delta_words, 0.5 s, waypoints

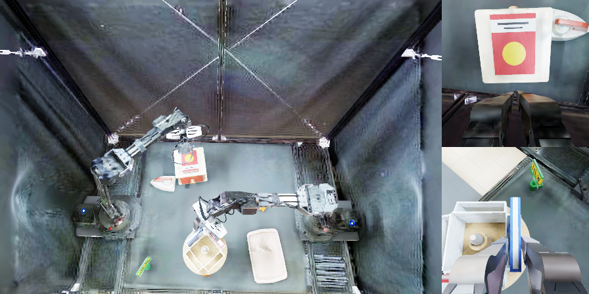R -68 976 124, -46 80 -38, -66 -2 75, 11. L -140 1048 537, 1 100 -3, -99 1 -12, 0. Camera 1256, 2 90 44, 100 -2 0

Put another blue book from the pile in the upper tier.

R down 14 tipright 1 close 11 L right 0 tipaway 0
